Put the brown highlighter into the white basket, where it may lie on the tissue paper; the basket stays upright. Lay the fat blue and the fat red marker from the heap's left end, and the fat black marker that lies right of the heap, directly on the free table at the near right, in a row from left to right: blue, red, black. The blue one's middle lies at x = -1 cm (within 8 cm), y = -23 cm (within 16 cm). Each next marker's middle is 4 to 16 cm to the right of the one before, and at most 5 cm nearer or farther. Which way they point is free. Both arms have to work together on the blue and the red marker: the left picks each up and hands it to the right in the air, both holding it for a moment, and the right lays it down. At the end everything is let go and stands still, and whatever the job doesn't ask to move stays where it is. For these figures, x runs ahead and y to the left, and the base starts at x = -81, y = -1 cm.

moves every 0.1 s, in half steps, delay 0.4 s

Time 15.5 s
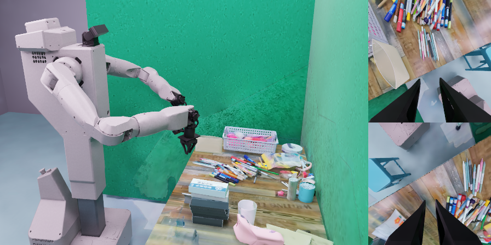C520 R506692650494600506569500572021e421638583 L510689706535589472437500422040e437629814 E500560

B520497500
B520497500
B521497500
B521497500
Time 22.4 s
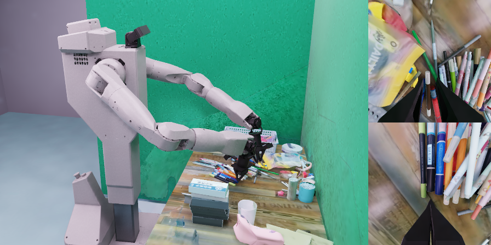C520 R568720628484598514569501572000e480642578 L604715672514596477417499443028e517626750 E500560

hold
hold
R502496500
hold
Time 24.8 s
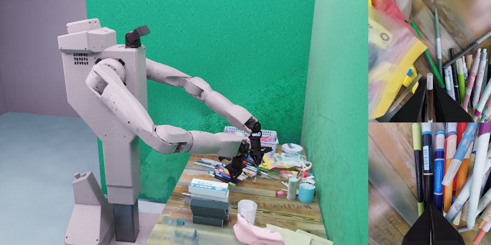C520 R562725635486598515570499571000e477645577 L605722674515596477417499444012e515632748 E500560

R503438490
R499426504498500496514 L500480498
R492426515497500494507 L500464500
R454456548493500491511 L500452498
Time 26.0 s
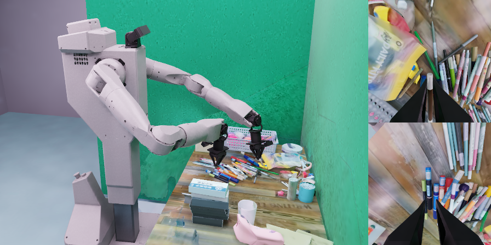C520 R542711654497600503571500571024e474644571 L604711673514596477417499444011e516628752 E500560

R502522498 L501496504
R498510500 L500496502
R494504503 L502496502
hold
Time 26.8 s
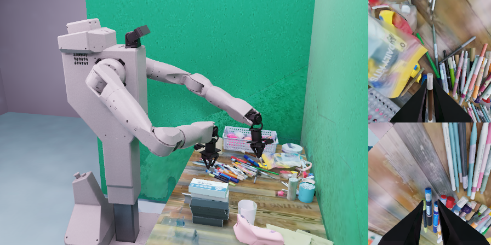C520 R535718661500600500570500571030e474646574 L605709674515596477417500444011e517627753 E500560

R490506501 L500470498
R488512500 L500434500494494497500
R488516500 L502406504491488493500
R492520499 L511382519489486489500
R496522501 L519378536488486487500
R498522498 L518422576495484493500
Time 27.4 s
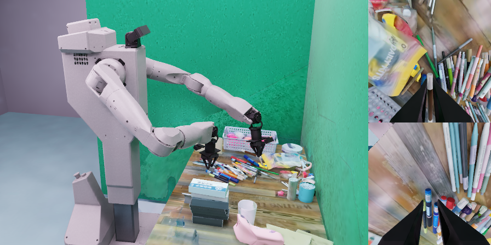C520 R535719661500600500570500571030e474647574 L604707673516596476418499443011e516626755 E500560

R500524498 L514464607500484498500
R500514500500500502494 L515494631502482500500
R498504500500500502494 L514504639502482502500
R498498500500500500488 L514504639500482502500
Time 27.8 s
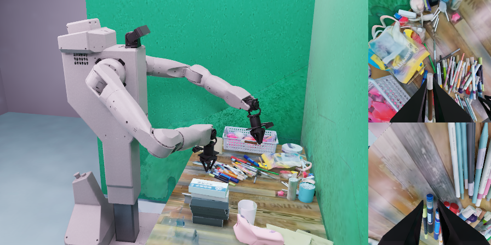C520 R533723661500600500570500571030e473648574 L605686675524592470423499436011e517616767 E500560

R500496500500500500488 L513498635500482500500
R500496500500500500488 L511498632500482500500
R500496500500500500491 L511500632500482500500
R500496500500500500494 L510516606500484502500
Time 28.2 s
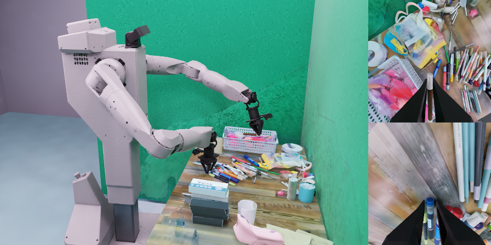C520 R533726661500600500570501571023e472649575 L609685699527593474432500427011e512613782 E500560

R500498500500500500494 L509530582502488504500
R500498500500500500504 L504554546505492507500
L500566514505494509500
L496574497505496509500
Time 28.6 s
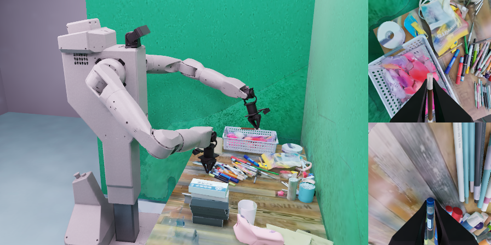C520 R533726661500600500570500571016e472649575 L611685724530593478441500420011e506612793 E500560

L493574491503498508500
L495560493
L500548498
L500524500502500502521
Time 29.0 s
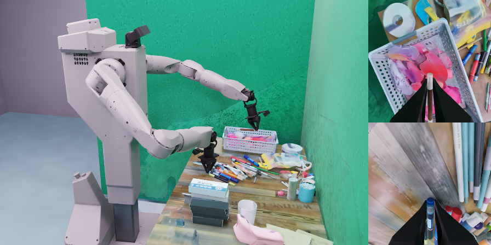C520 R533726661500600500570500571016e472649575 L613692734528594482446500416011e505614794 E500560

L500508500502500500521
L502496498500502500515
hold
L502494498
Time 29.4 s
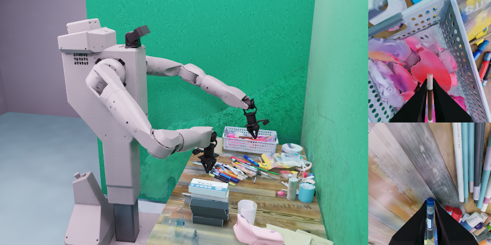C520 R533726661500600500570500571016e472649575 L611706733524596484447499415014e506619789 E500560

L504494499
hold
R500496500
hold
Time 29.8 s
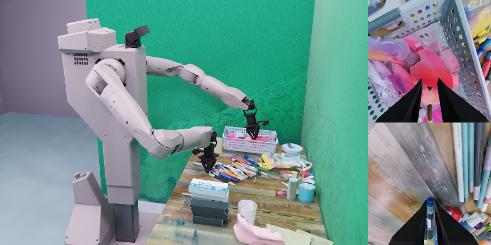C520 R533726661500600500570500571016e472649575 L611707733524596484446499416031e507619789 E500560

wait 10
R500488500 L500488500
R500480500 L500478500500500498500
R500458502 L500450500497502494500
R502442500 L498428500495504493500
R502428488 L502412498493504491500
R499428478 L503408492493504489500
R473450443500494498500 L493434459497516492500
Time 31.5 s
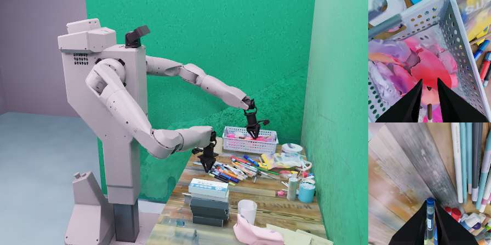C520 R532725662499600500569501572016e472649574 L611705732525596483445500416031e507618789 E500560

R453472415498488500500 L480460426500528498500
R440486391498484500500 L474482394500534500500
R435496381498486500500 L471488369498536500500
R432494380498486500500e409450405 L470494361500536500500
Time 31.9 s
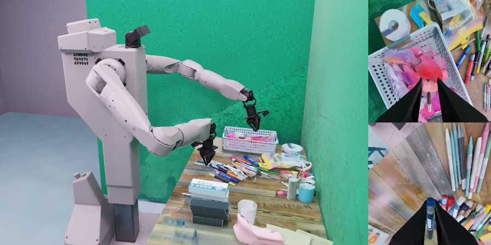C520 R531713660500600500569500573016e472644569 L611690730530593478442499419031e505613794 E500560

R431492382498484500500e406448411 L471494367502536500500e532504437
R451492416500488500500e432460438 L483492415500522500500e517510460
R453492415500490500500e428460443 L488512435498518500500
R467494444500494500500 L490520471500512502500
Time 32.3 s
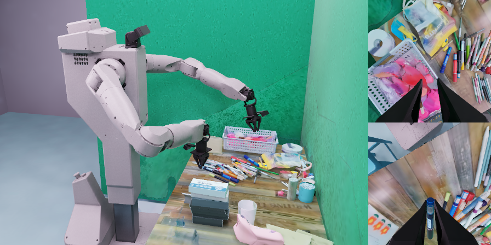C520 R521710642500600500561500579016e461638554 L606686712524593473426499433031e509610790 E500560

R457496435498492500500 L489536465504518501500
R470496454500492500500 L492518469500512500500
R462502445500492500500 L499548476500514498500e502536471
R459510431498490500500 L494584483500520502500e497558464
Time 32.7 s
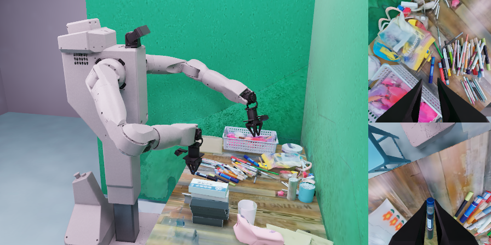C520 R511709626500600500555500584016e447631542 L603686693519593469415500447031e514611780 E500560

R464530444498492500500 L494614499506516503500
R475546461 L482624502509510509500
R490556487 L485588494507506507500
R496560503 L496556488506502503500e493548461
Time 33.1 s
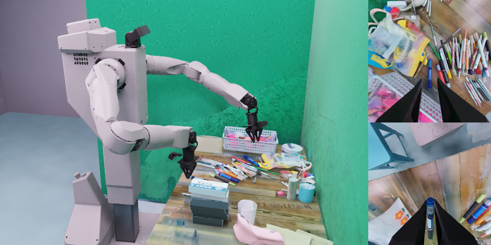C520 R505710616500600500549500587016e437626536 L603693688516593467410501457031e515614775 E500560

R499544504 L505524491504500501500e490540473
R499528504 L498524498
R502516502 L490522503
R502514502 L494512503
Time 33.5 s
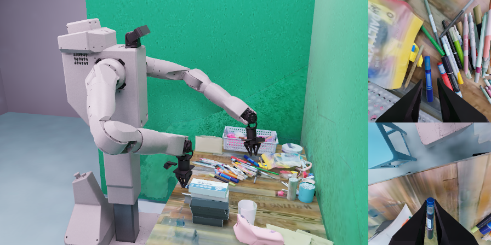C520 R500719608500600499547501588016e431626534 L601714689510596472407499464031e515624767 E500560

R504508499500500500522e495510505
R503502504502500500522e494508503
R494502503500500502515
R494502499
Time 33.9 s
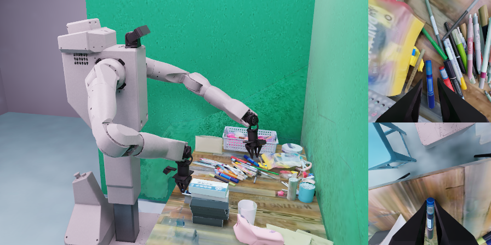C520 R500725609500600499547501588016e432629536 L601717688510596473407499464031e514628763 E500560

hold
R502496500
hold
hold
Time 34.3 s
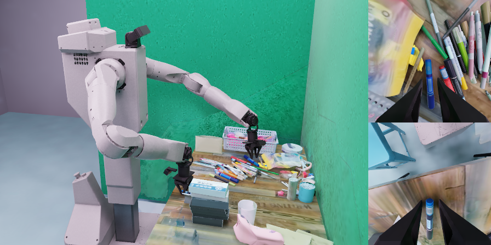C520 R500726609500600499547501588036e432630536 L601718688510596473407499463031e514629764 E500560

hold
L500496500
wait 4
L501502504502498500500
L499506510504496499500
L500512512504494499500
L499516510
L497524506
L499526504e490526489
L498524500e490528487
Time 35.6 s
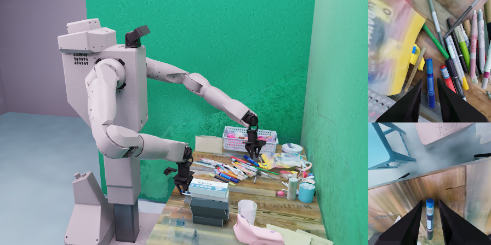C520 R500726609499600499547501588036e432630536 L602718689511596475407500462031e514629763 E500560

L491530495
L491522495501500504494
L496508497500500502494
L498500498500500500488
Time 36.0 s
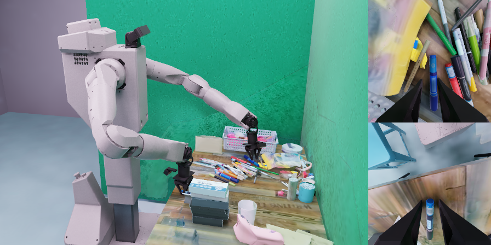C520 R500726609499600499547501588036e432630536 L603721691512596476408501460031e513632763 E500560

L500496500500500500488
L500496500500500500488
L502496498500500500491
L502496500500500500494
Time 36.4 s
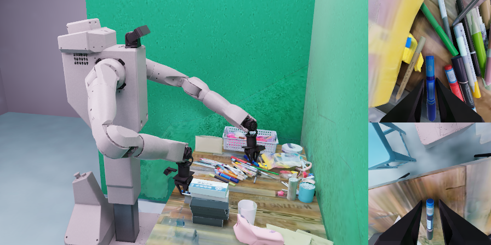C520 R500726609499600499547501588036e432630536 L601726691510597476408499460024e512635761 E500560

L500496500500500500494
L500496498500500500504
hold
hold
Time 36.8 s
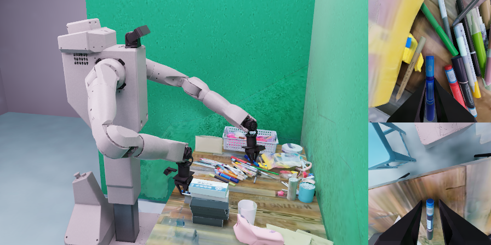C520 R500726609499600499547501588036e432630536 L601726691510597476408499460016e512635761 E500560

hold
hold
hold
hold
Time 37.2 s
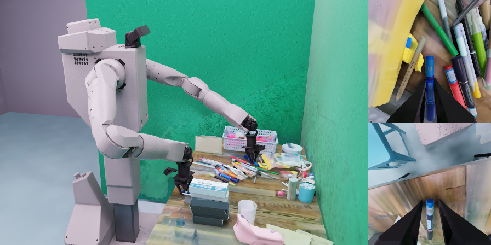C520 R500726609499600499547501588036e432630536 L601726691510597476408500460016e512634761 E500560

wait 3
R500490500 L500490500
R500482500 L500482500498500498500
R502460500 L502460502496500499500
R502444502 L503444504494500499500
R515434510507498491500 L501430506494498497500
R524434517510498485500 L494424499493498495500
R531444534521496475500 L460438473479492507500
R539454547529494464500 L433452454464488519500
R543460551533494461500 L410470443459486524500
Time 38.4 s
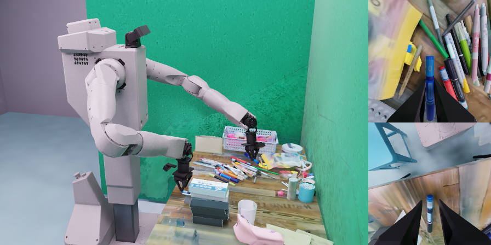C520 R499720610499600500547501588036e431628535 L600719689510596473408499461016e512633765 E500560

R537466548531494464500 L398490447463486525500
R537468552531494464505 L389494442463486527500
R539468553531494464505 L391490438461488525500e454544536
R542464555531492462500 L394480433459488526500e456538534
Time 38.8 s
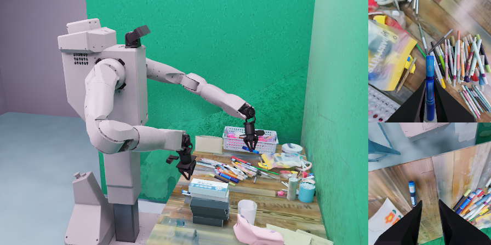C520 R508708619520596517541476588036e428624533 L594702680508589455411487457016e509632773 E500560

R542466555531492462500 L403472436461486523500
R542468555531494464500e493528511 L409466436460484521500
R544470555531494464500e500536516 L396476433459486524500
R536474558532494465500 L397486437463490523500e452542515
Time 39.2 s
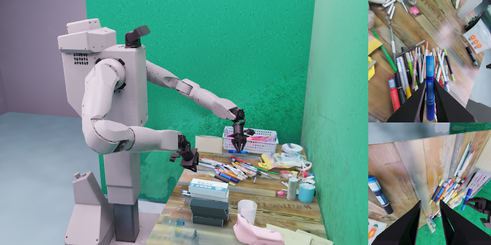C520 R517701630543581540526446580040e424624532 L573699666499574433420459456016e500643780 E500560

R527482553529494472500 L406490444467490523500e457536510
R521486536519496479505 L441490464478492515500
R515490522512498486505 L471482478485494508500
R509492509505498493500 L489492491494498503500
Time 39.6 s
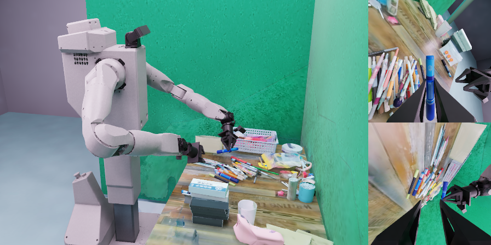C520 R526693639559558557506427568040e423628533 L560690654499554416431439462016e491651783 E500560

R504494501 L498494498
R502496498 L498496500
L498496500
L498494500
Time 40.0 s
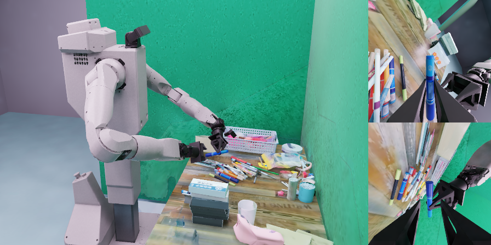C520 R530691648564539567491418556044e425634536 L546690646497539408441425470016e485657785 E500560

R502496500 L500496500
hold
hold
hold
hold
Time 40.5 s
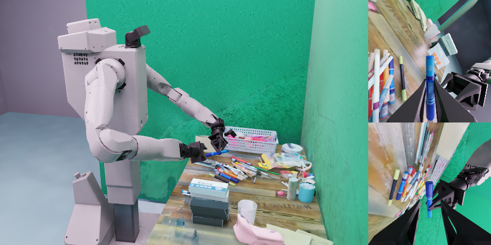C520 R530691648564538567491417556044e426634536 L546690646497539408441425470016e485658785 E500560

R509504509
R520510517
R528512527
R525510533500500500500
R526510531
R528510527
R519506518500502500494
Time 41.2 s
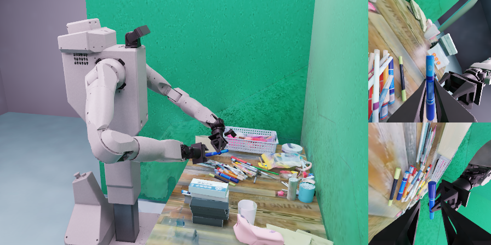C520 R533693649564538566491418556044e427636538 L546690646497539408441425470016e485658785 E500560

R505500509500500500494
R498498502500500500488
R500498498500500500488
R500498498500500500488
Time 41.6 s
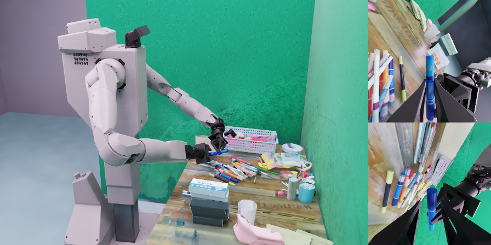C520 R538695654564538566491418556043e432640541 L546690646497539408441425470016e485658785 E500560

R500498500500500502488
R500496500500500502488
R500496500498500500489
R500498500500500500490
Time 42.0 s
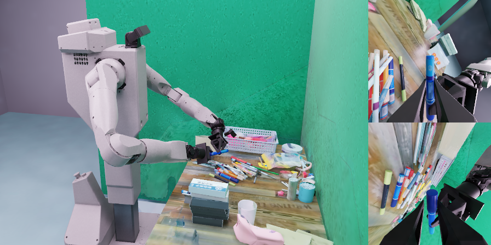C520 R538696654564538566491418556026e433641542 L546690646497539408441425470016e485658785 E500560

R502498498500502500494
R500496500500502500494
R498498502500500500494
R500498498500500500504
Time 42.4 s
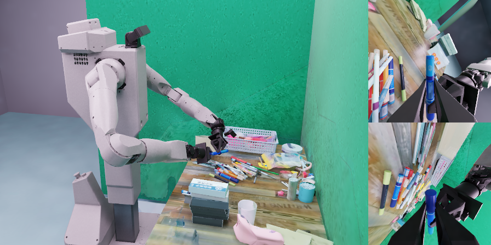C520 R538695655564538567491418556017e433641542 L545690646497539408441425470016e484658785 E500560

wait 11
L500498500500500500519
L500496500500500500519
L500496500500500500513
hold
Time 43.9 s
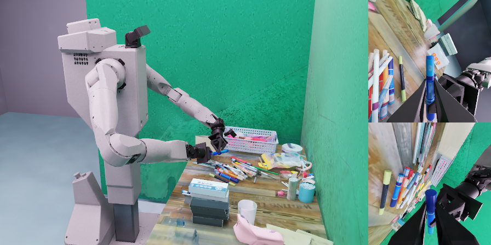C520 R538695655564538566491418556017e433641542 L545690646497538408441425470016e485658785 E500560

hold
hold
hold
L501494510
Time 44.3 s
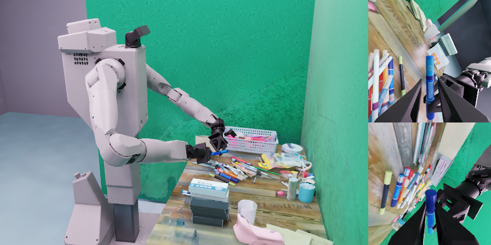C520 R538695654564539566491418556017e433641542 L545690646497538408441425470033e484657785 E500560

L500490518
L501480540
L506476562
R496500499495502505500 L526490575513498494500
R492504497491502509500 L543508579529498490500
R479506495483504520500 L564522574542500484500
R470508490476506529500 L580526568548500481500e547438506
R464508487471506536500 L590530567550498479500e554436497
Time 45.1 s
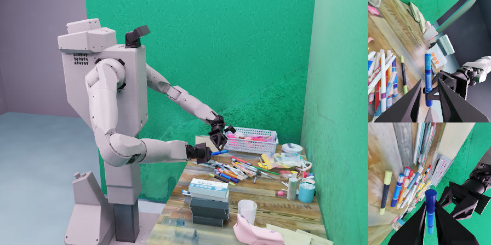C520 R538696654564540566492418557017e433640542 L546686653498538408440425470033e484654790 E500560

R462508487469506538500 L590532569552500479500
R460508489467506539500 L596528572553498477500
R460508491469506538500 L594530568552498479500
R459508497469504538500 L582528556550500481500e556442468
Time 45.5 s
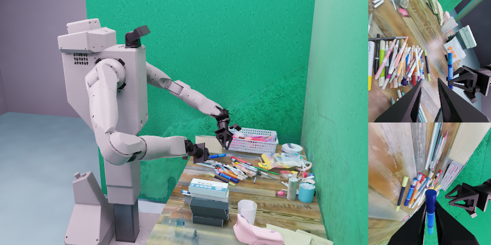C520 R533700652558560556509428569017e435639541 L557693667503563422434443451033e488646794 E500560

R461510495469504538500 L578534552550500483500e557438462
R463512495469504538500 L571538551547500486500e553446459
R465512497469506538500 L573534545541500487500e546458453
R469520496467506539500e555524547 L545528518522500495500
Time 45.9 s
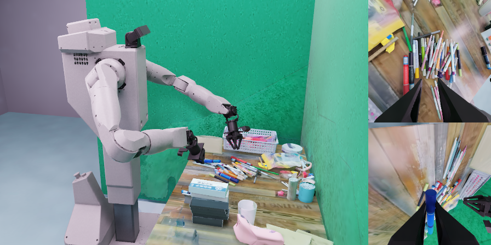C520 R525704648542583537529449581017e439637542 L574700682514584447429471436033e495639791 E500560

R474524499467506537500e558526553 L516534498510500503500
R480536505483504520500 L499534496505502505500
R485546508497500506500 L494532499505502505500e514486482
R492554497 L496512501e513478490
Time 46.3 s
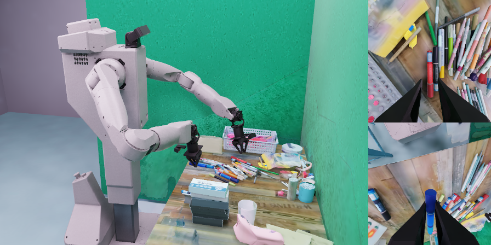C520 R515708644512599510544485589017e449639548 L586711692521595476428499431033e505631784 E500560

R493566491 L506494499
R496552499 L516480496
R496530503 L510486499
R497516506 L502496502
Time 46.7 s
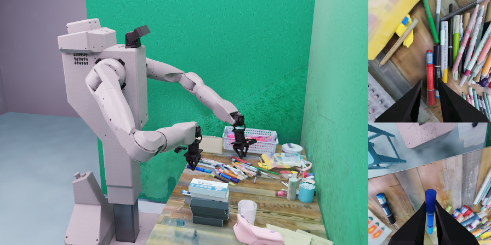C520 R512715645501600500546500589017e455643554 L585719692517596480427498432033e507630779 E500560

R501514504
R502510502500500500520
R502502500500500500520
R498498502500500500515
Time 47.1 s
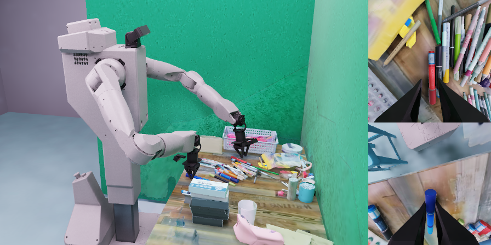C520 R510725643499600499547502588017e454646555 L587717692518596480427500432033e508628779 E500560

hold
hold
hold
hold
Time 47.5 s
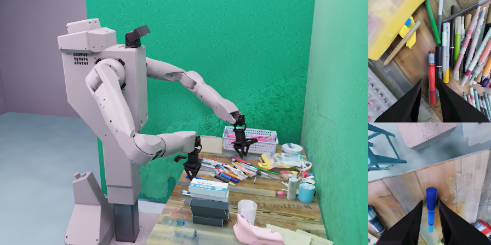C520 R512726644500600499547501588035e454647556 L587717692518596480427500432033e508628779 E500560

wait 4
L498504502
L499510506
L497514506
L497516506
L497520504
L498524502
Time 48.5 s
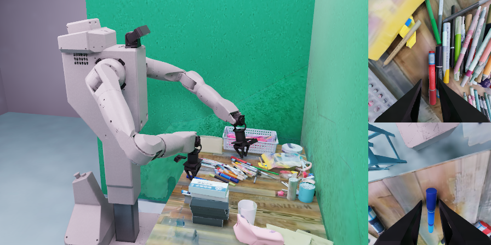C520 R511726644500600499547501588036e454647556 L587718692518596480427500432033e508629779 E500560

L498524500
L495524495
L493518495500502502494
L490516499502502502494
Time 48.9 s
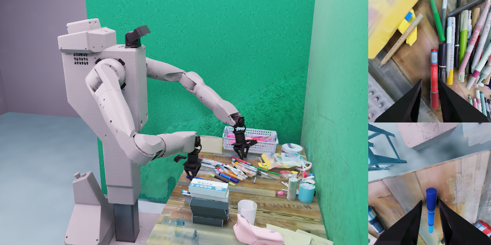C520 R511726644500600499547501588036e454647556 L587721694519596480427500431033e508630779 E500560

L488516504502500502488
L489516506502500502488
L491516507504500501488
L491516509504500501490
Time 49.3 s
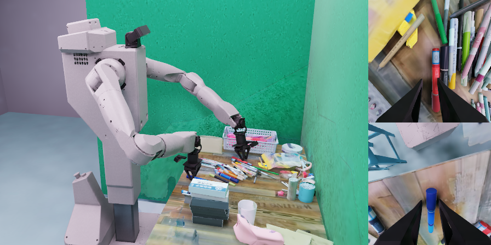C520 R511726644500600499547501588036e454647556 L588722693519596478427499431029e508630777 E500560

L491514511504500501492
L494516513504500501495
L491516509
L489514508
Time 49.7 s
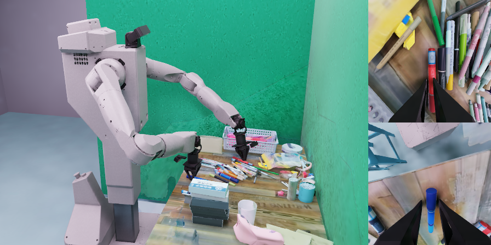C520 R511726644500600499547501588036e454647556 L588722691519596477427498431010e508631777 E500560

L488506502
L497494496
L500500500500500500505 B500500500
L500500500500500500505 B500500500
